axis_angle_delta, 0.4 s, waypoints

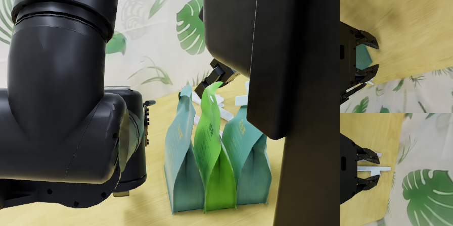R 370 -192 45, 57 2 -82, 17 -98 9, 44. L 186 138 75, 49 -24 -84, 75 -36 55, 61. Camera -552 479 743, 71 -43 -56, -52 -85 0

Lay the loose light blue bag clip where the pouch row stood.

right position: 4.7 0.8 1.4; rotation: 0.54 0.84 0.09 6.0; gripper: 4.5
left position: 0.0 0.0 0.0; rotation: 0.53 0.83 0.17 0.1; gripper: 6.0
